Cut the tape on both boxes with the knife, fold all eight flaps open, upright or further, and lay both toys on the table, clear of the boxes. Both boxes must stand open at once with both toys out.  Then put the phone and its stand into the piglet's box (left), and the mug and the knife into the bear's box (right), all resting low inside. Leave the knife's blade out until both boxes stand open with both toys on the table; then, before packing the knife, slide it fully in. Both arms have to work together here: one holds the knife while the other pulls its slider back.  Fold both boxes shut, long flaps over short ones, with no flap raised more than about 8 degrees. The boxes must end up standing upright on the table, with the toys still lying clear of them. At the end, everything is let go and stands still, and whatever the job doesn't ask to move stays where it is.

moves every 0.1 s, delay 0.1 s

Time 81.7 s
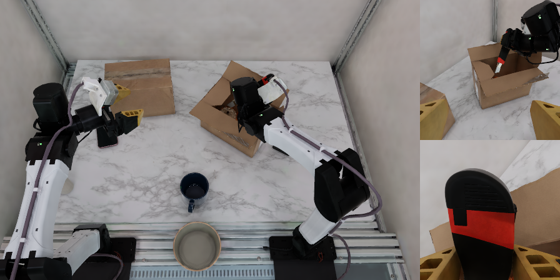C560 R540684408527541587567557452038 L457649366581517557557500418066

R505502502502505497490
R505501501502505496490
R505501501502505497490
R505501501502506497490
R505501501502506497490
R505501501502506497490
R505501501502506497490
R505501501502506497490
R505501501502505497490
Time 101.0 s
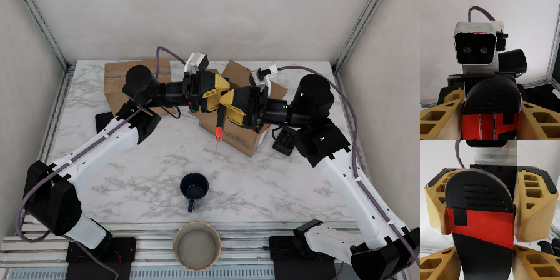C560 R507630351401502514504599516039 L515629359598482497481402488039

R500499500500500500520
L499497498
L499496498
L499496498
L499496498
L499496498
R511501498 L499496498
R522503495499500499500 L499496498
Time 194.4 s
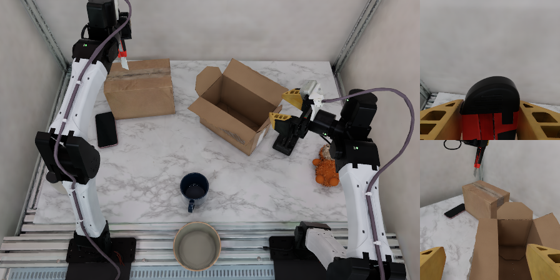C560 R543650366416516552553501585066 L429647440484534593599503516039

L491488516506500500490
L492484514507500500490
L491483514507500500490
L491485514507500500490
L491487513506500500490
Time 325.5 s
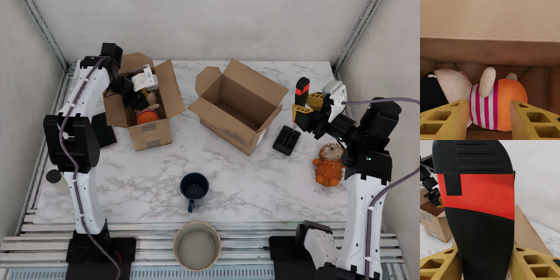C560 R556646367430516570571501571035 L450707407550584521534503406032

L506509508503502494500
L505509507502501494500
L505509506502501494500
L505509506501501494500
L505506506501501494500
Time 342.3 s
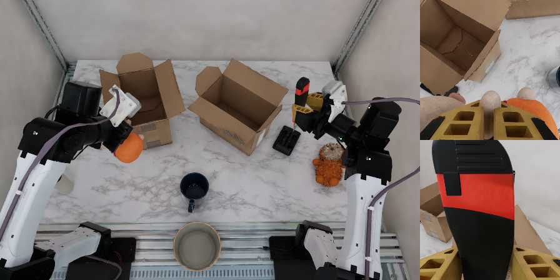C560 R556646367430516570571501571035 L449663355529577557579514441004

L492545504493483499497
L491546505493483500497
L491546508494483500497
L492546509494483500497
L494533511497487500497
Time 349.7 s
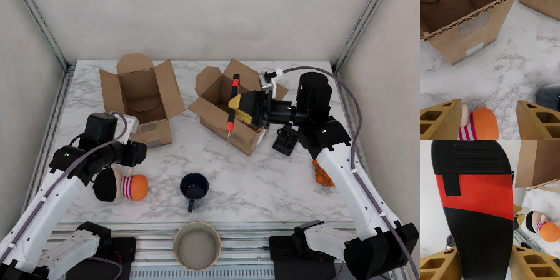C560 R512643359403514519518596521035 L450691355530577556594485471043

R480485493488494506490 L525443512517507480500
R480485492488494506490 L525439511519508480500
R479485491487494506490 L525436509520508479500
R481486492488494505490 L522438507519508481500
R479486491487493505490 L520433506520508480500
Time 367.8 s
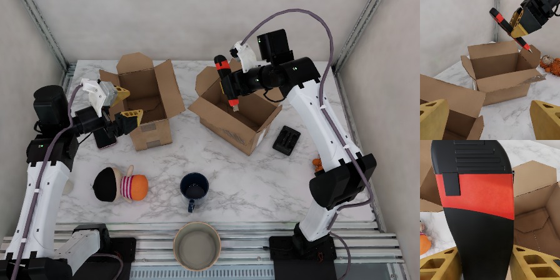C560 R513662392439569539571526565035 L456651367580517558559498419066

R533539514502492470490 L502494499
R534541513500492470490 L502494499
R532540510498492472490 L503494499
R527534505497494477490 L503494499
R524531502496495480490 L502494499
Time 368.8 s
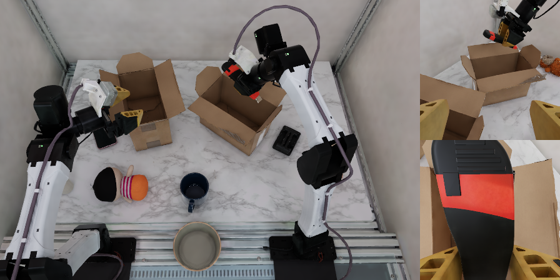C560 R527677406465584542561486578035 L456651367580517558559498419066

R514520492493500490490 L502494499
R509516491493501493490 L502494499
R505514490493501495490 L502494499
R503513489493501496490 L502494499
R503513489493502496490 L502494499
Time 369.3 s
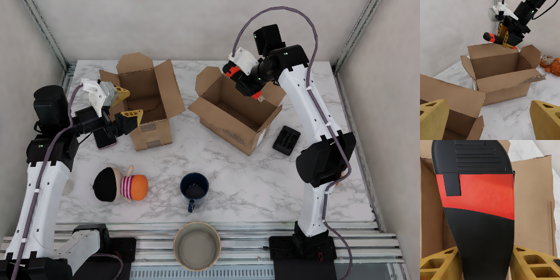C560 R528679406468585542558483579035 L456651367580517558559499419066

R503513489493502496490 L502495499
R504513489493502496490 L502498500
R504513490493502496490
R504513490493502496490 L501502501
R504513490493502496490
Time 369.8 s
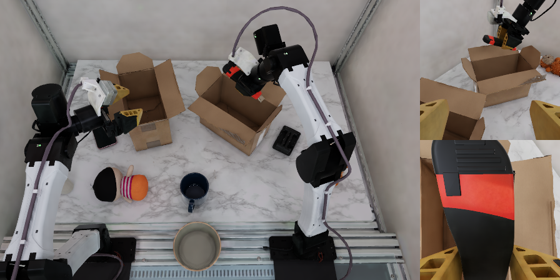C560 R528679406468585542558483579035 L456649366580516558558501419066

R504513490493502496490
R504513490493502496490
R504512490493502497490
R503510492494501497490
R502507494496501499490
R501504495
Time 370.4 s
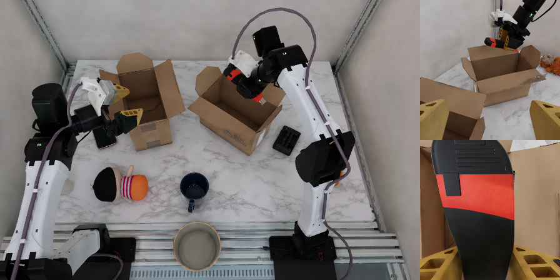C560 R529681405471588538558484580035 L457649366580517557558501419066

R500502496
R500502496
R500502496
R500502496
R500502496
R500502496
R500502496
R500502496
R500502497
R500502497
R500502497
R500502497
R500502497
R499517495494501497490
R497532493490502495490
R496542493488502494490
R496547494487501494490
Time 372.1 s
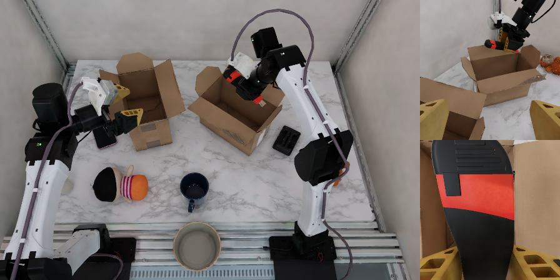C560 R529684404473590535559486579035 L457649367580517557558501419066

R499547496489500494490
R501543499492499494490
R504542498493500495490
R504541500494501495490
R504541502494503496490
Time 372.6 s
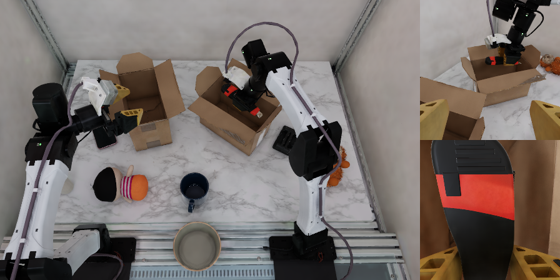C560 R529699402480595523559493581035 L457649367580517557558501419066

R505542504493504497490
R503543503493504497490
R502543501493503497490
R499543500494502497490
R497542501495501498490
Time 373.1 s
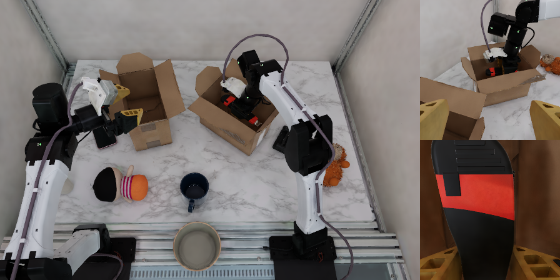C560 R529713402484598515561497580035 L457649367580517557558501419066

R494540505497501498490
R491538508
R491537503495498497490
R492537497492496495490
R495526496494497496490
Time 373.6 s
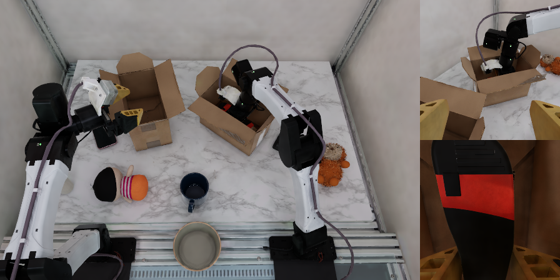C560 R527726404487599510561500579035 L457649367580517557558501419066

R495517502498496497490
R494510506502495498490
R495508507502495499490
R496513504501495498490
R496515502500494498490
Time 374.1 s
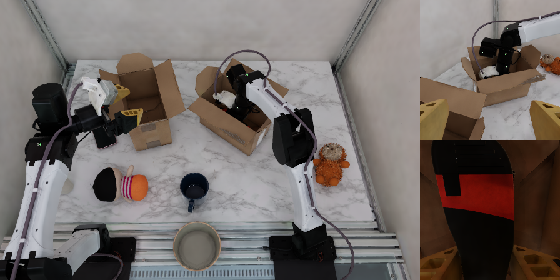C560 R526732405489599507559501581035 L457649367580517557558501419066

R496513502501495498490
R496513502501495498490
R496512501500495498490
R497515500500495498490
R498514500499495498490
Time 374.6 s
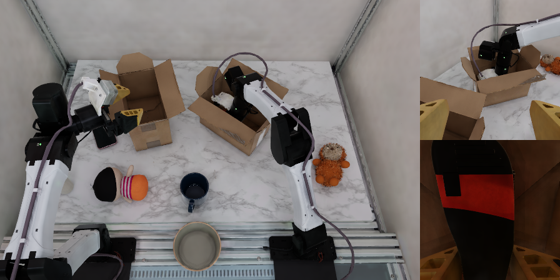C560 R525735405490599508557499582035 L457649367580517557558501419066

R500509499499497499490
R502505497498499500490
R502503497
R502503497
R502503497
R502503497
R502503497
R502503497
R501503497
R501503497
R500503497
R500503498
R500503498
R501503498
R500503498
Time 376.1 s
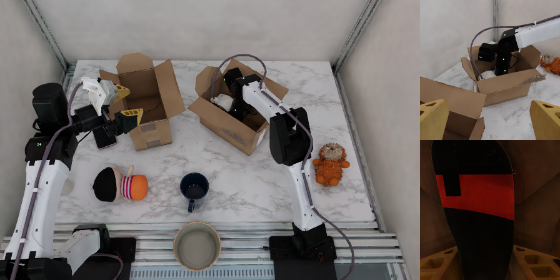C560 R525737405491599507555499583035 L457649367580517557558501419066

R500503498
R500503498
R501503498
R501503498
R500503498
R500503498
R500503498
R500503498
R500503498
R500503498
R500503498
R500503498
R501503498499499500514
R501503498499499500513
R500503498499500500512
R500503498
R500503498
R500503498
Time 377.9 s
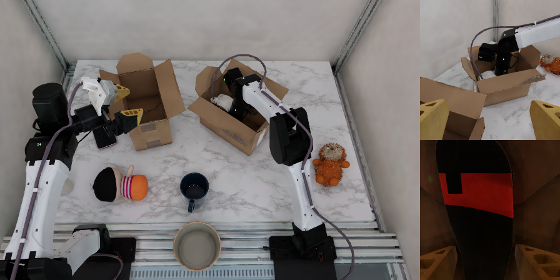C560 R525737405491599507555499584047 L457649367580517557558501419066

R500503498
R501503498
R505490496498504502500
R508477493498508504500
R510467494500509506500
R512458495503509506500
R513448491504507506500
R512442489505504505500
R509440491506502504500
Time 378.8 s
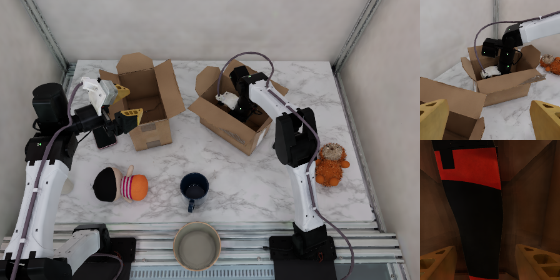C560 R528731404487599508560501580047 L457649367580517557558501419066

R508440493506500503500
R506444494506500503500
R505443497507500504500
R502439499509498505500
R499434500512497506500
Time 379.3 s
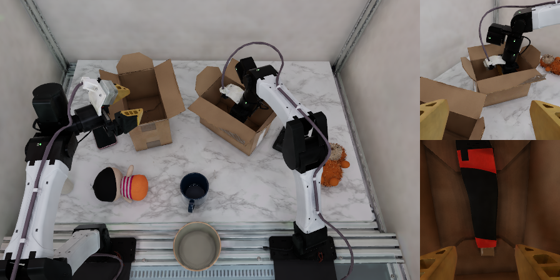C560 R530719402485598512560499580047 L457649367580517557558501419066

R496433500512496507500
R495433499512496507500
R495435500512498507500
R497437498511500507500
R500437496511501507500
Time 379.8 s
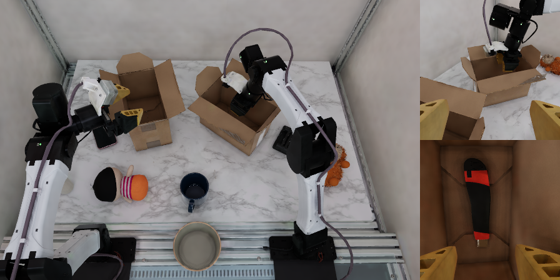C560 R528704404480596521558494581047 L457649367580517557558501419066

R502435496513501508500
R503433497515499508500
R503430500518498508500
R493444490514502506500
R482459479510506504500
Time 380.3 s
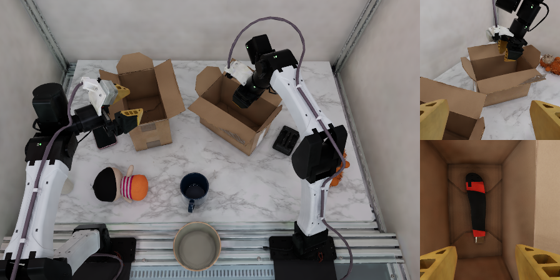C560 R529690403475592530558490581047 L457649367580517557558501419066

R473472471507511503500
R474480474505511502500
R475482478506514503500
R479482481508517504500
R478481477509520504500
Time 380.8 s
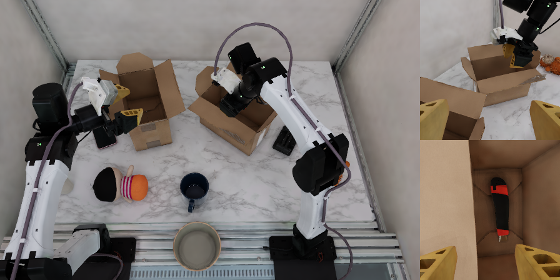C560 R518688391477592531563490577047 L457649367580517557558501419066

R480477482510517505500
R478476484512517507500
R479479484512518509500
R477482480511520509500
R480479486511516509500
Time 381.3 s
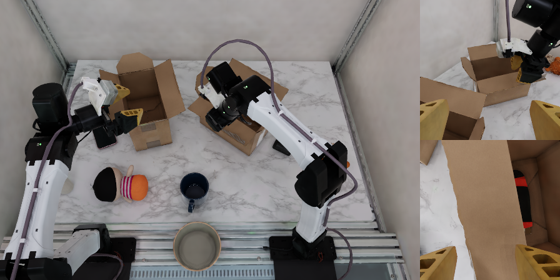C560 R509690379481592535573489567047 L457649367580517557558501419066

R479479486511516511500
R480482485511517512500
R477485480511518513500
R479482485511514512500
R480484486510514512500
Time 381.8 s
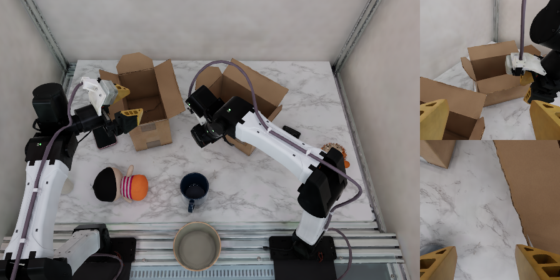C560 R499694367482590540581491557047 L457649367580517557558501419066

R481486486510515513500
R479489480509515513500
R481486484509512512500
R482487484509512512500
R484490484509512512500
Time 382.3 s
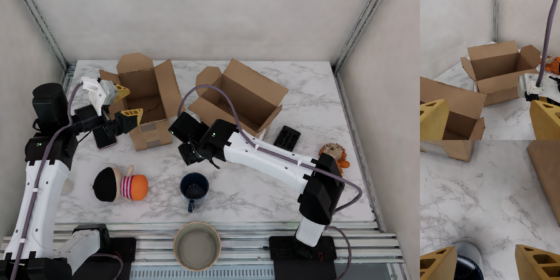C560 R491698356481588543587495550047 L457649367580517557558501419066

R484496479508512512500
R486491483507510511500
R487491484507510511500
R488494484507510510500
R488502479507510509500
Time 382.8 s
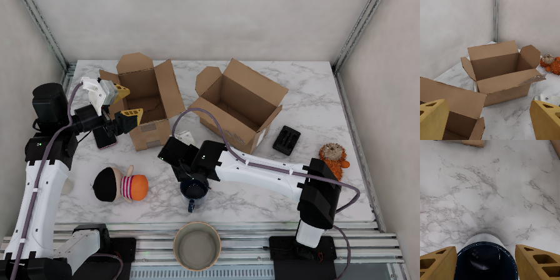C560 R486705346481587544590498544047 L457649367580517557558501419066

R489500481506508508500
R491499486506508508500
R493499491507508507500
R495501491506508506500
R494500491506506505500
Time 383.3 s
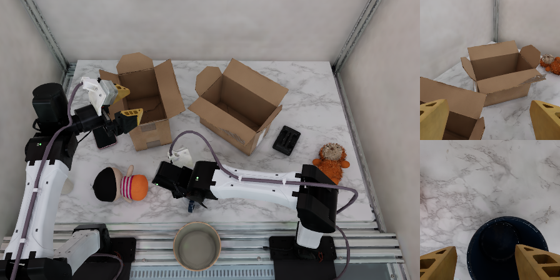C560 R484710335481587546592499540047 L457649367580517557558501419066

R494499494506506505500
R495499498506506504500
R496500499505505503500
R497501500505505503500
R498501500505504503500
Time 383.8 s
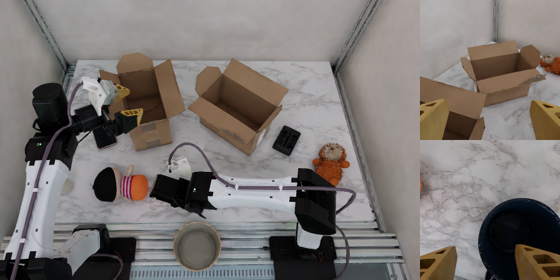C560 R483712331480586547593501538047 L457649367580517557558501419066

R498500500505504502500
R498496503505503502500
R499492506504503502500
R500492507504503502500
R499491507504503502500
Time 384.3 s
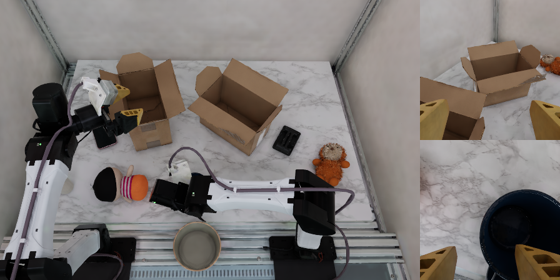C560 R483714329481586547593501537047 L457649367580517557558501419066

R499491506504503502500
R499491506504502502500
R499491506504502502500
R499491506504503502500
R499491506504503502500
R499491506504503502500
R499492507504503502500
R499491507504503502500
R499492506504502502500
R499492506504502502500
R499492506504502502500
R499492506504502502500
R499492506504502502500
R499492505504502502500
R498493504503502502500
R498494503
R497494501
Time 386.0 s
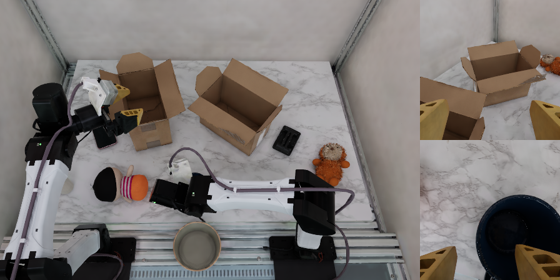C560 R484713331482585550593499536047 L457649367580517557558501419066

R497495501
R497495500
R497495500
R497495500
R497495500
R497495500
R495502499500496503500
R493509498499492504500
R495517499499492502500
R498521499498492500500
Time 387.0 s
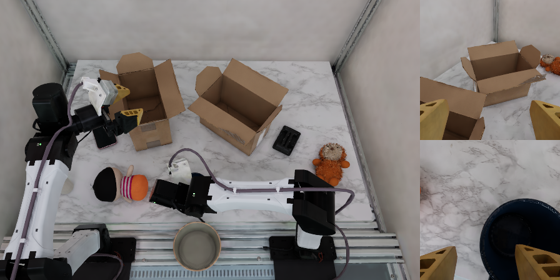C560 R483715331479584551593501536047 L457649367580517557558501419066

R497515499498493501500
R496515500498495501500
R498517501498496500500
R499516501497497499500
R500519501497497498500
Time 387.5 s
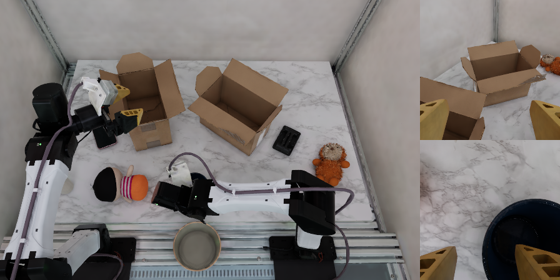C560 R481718331476583551592502540047 L457649367580517557558501419066

R501521501497497498500
R502524500497497497500
R503522499496497497500
R502515498497497497500
R502510497498498497500
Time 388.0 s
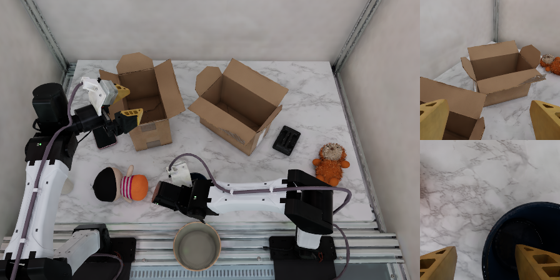C560 R481720332475583551591503540047 L457649367580517557558501419066

R503510497498498497500
R503510497498498497500
R503510498498498497500
R503510497498498497500
R503510497498498497500
R503510497498498497500
R503510498498498497500
R503510498498498497500
R503510497498498497500
R503510497498498497500
R503510497498498497500
R503510497498498497500
R503510497498498497500
R503509497498498497500
R502507497498498498500
R501504498
R501502499
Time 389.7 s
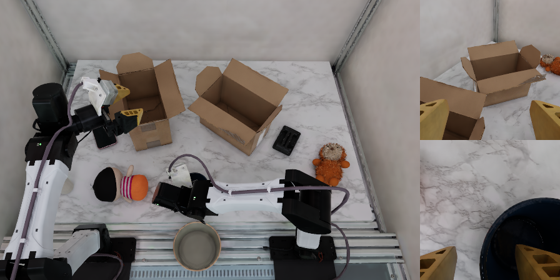C560 R481722332476584550591501541047 L457649367580517557558501419066

R501502499
hold
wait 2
R500501501500500500460
R500501503501500500460
R500501503501500501473
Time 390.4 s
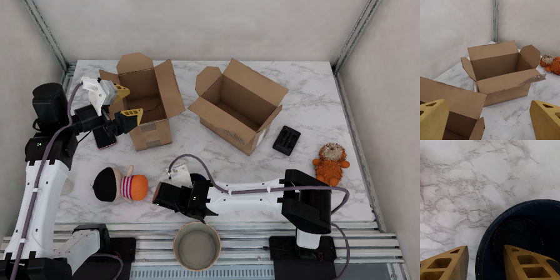C560 R482723332477584549591500542019 L457649367580517557558501419066

R500502501500501501491
R500502501500501501491
R500502501500501501491
R500502501
R500502501
R500502501
R500502501
R500490501
R501478501
R501468501
R501458500
R503438502498495504491
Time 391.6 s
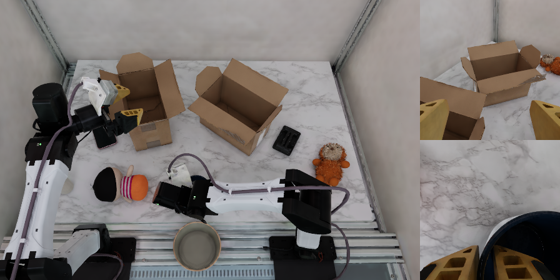C560 R483722331479585548590498543010 L457649367580517557558501419066

R505419503496489508491
R505426504498490508491
R509420504499486509491
R511420501499482508491
R517416502498479508491
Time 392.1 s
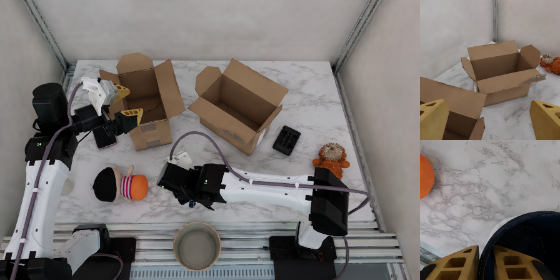C560 R485705332471587539585504553010 L457649367580517557558501419066

R514428503500484508491
R516425503502482510491
R519426504504480510491
R524419509505477510491
R518429508506483511491
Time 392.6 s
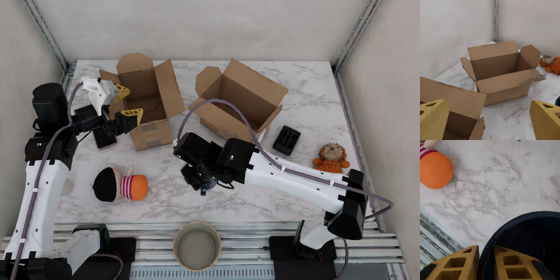C560 R491687335462588528573510568010 L457649367580517557558501419066

R519428511509481511491
R521431514510479511491
R522434521511478510491
R521437528513480510491
R515447523513480508491
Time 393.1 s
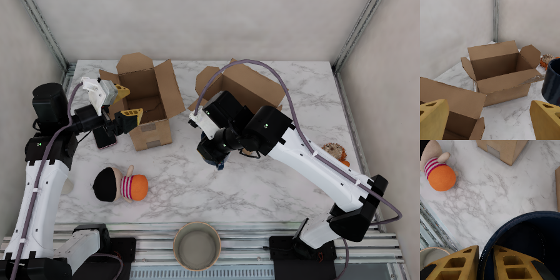C560 R500669346452584525559510580010 L457649367580517557558501419066

R511458523513480507491
R509466527512481506491
R510468530513482506491
R509468533514482506491
R508469533515482507491
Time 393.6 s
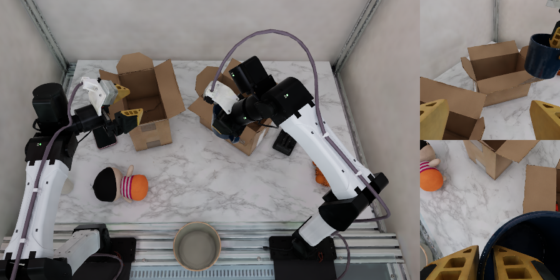C560 R507662360447582524546504589010 L457649367580517557558501419066

R508471532514482507491
R508476533514482507491
R508480533513482508491
R507482531513483508491
R507485530513483508491
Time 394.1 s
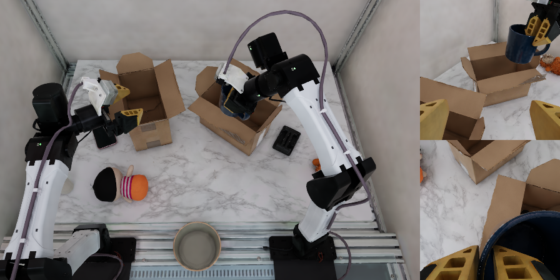C560 R514663377444580522533497594010 L457649367580517557558501419066

R506486530513482509491
R505487528512483510491
R501482518511486509491
R498482513510487509491
R496480508510487510491
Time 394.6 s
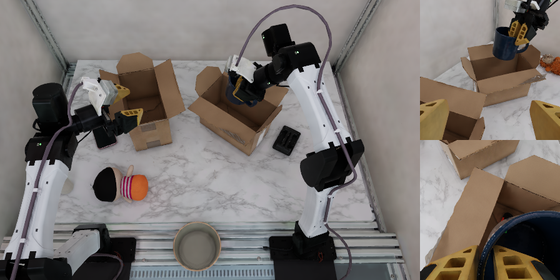C560 R520670390440578518521494598010 L457649367580517557558501419066

R496480509509488511491
R499481509508490510491
R498481509508491510491
R496479505508492509491
R494477503507492509491
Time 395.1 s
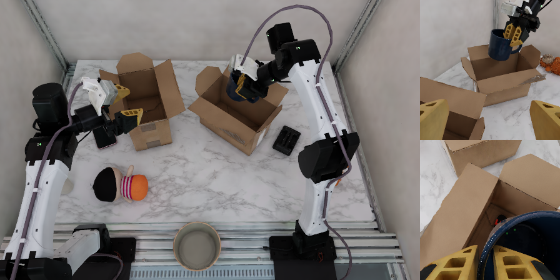C560 R522673395437576515513492599010 L457649367580517557558501419066

R494476503507493509491
R494476504507493510491
R495477501506495509491
R493475499506496509491
R490473498507496508491
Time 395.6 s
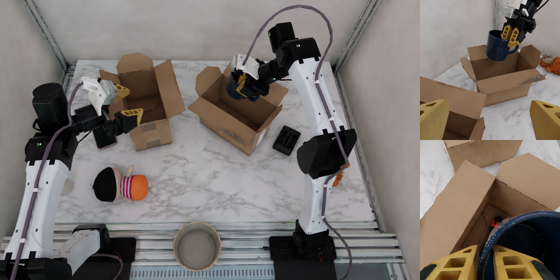C560 R523675398436575513509491599010 L457649367580517557558501419066

R490472497507496508491
R490472497507496508491
R490472497507497508491
R490472497507497508491
R491472498507497508491
R491472498507497508491
R491472498507497508491
R491472497507497508491
R491472497507497508491
R491473498507497507491
R492473498507497507491
R492473498507497507491
